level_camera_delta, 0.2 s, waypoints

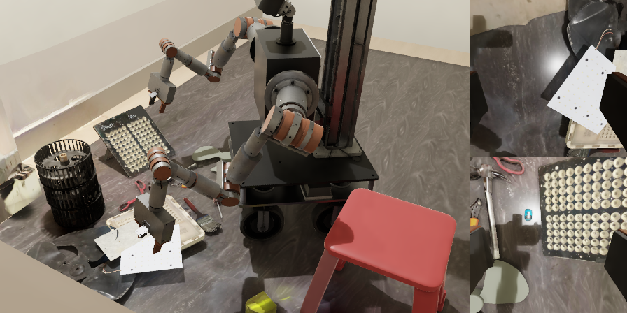R -374 1033 1935, -31 95 -4, -67 -19 72, 72. L -275 1053 1057, -23 97 -1, -69 -16 71, 72. Base. Camera 1386, 0 56 83, 100 0 0

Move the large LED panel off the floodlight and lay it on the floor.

R499499497498501498500 L496503495503500503500 B500500500
